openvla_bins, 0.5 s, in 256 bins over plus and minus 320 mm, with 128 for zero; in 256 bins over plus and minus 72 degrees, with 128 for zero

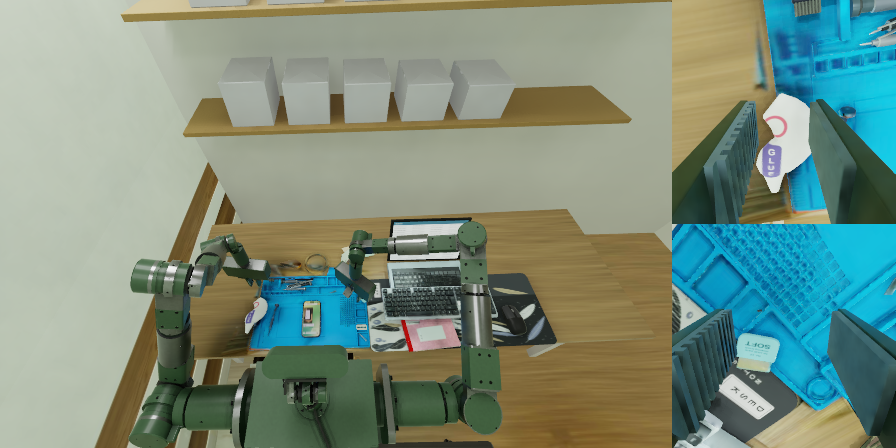R 70 277 1098, 2 62 78, -75 -51 42, 48. L -315 228 1089, 2 61 79, 99 9 -10, 27. Camera 1114, -3 -62 -78

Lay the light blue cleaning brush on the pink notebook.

143 131 141 129 139 142 138 128 128 128 128 128 128 78
